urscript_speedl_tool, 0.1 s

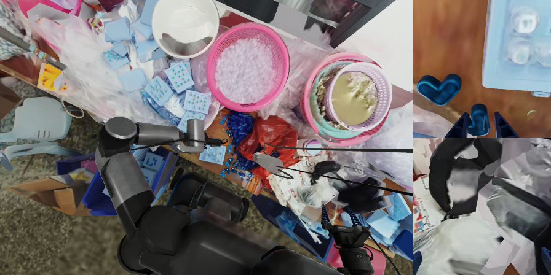R 562 840 -258, 8 60 80, 100 -2 -9, 101. L -51 970 45, 0 100 0, -10 0 -100, 21. Camera 993, 0 100 6, 100 0 0

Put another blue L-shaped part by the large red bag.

speedl(in_tool([0.000, 0.000, 0.000, 0.00, 0.00, 0.00]), a=5) # right
rq_move(0) # right
speedl(in_tool([-0.004, -0.002, 0.012, 0.00, 0.00, 0.00]), a=5) # left
rq_move(203) # left
